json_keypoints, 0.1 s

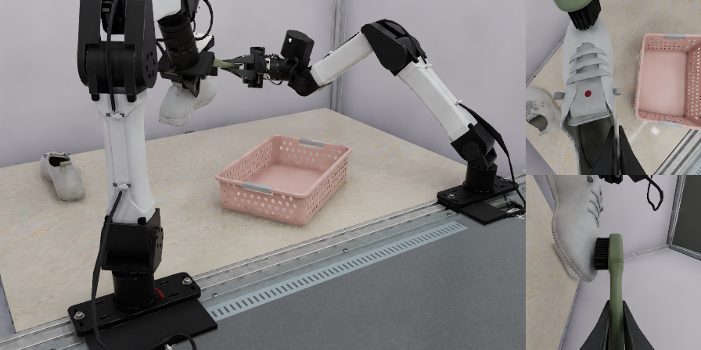R 487 -16 258, 11 98 17, 18 -19 97, 14. L 313 147 254, 39 -34 -85, -75 -66 -8, 6. Camera -721 591 555, 79 -46 -40, -51 -86 0
{"right": {"points": [473.8, -133.6, 237.7, 483.8, -12.9, 241.2, 490.0, -19.2, 274.4]}, "left": {"points": [266.0, 187.9, 356.5, 303.6, 138.0, 253.2, 323.0, 155.0, 255.3]}}

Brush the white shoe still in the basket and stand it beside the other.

{"right": {"points": [491.0, -146.7, 195.0, 503.2, -28.1, 212.0, 509.5, -33.1, 230.3]}, "left": {"points": [265.8, 189.0, 358.4, 305.5, 140.3, 255.6, 320.6, 153.4, 257.2]}}
